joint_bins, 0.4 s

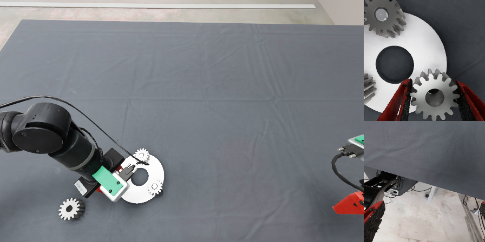R joints 35 114 -20 0 -89 77, 176 -283 184, -13 1 -99, 28 -96 -5, 98. L joints -11 127 -48 15 72 53, 242 210 49, -22 -26 -94, -76 65 1, 42. Camera 157 60 534, 48 -4 -88, -3 -100 3

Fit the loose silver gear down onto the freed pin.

128 128 128 128 128 128 255 128 128 128 128 128 128 0
